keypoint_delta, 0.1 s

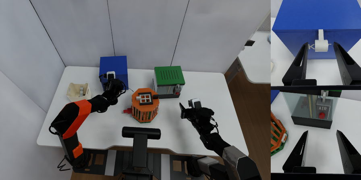R 274 772 421, -20 35 92, 98 -1 22, 49. L -127 767 576, -7 38 92, 100 0 7, 45. Camera 933, 0 84 55, 100 0 0

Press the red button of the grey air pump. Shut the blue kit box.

R500500500496499499504499501 L501500499506497501497498500
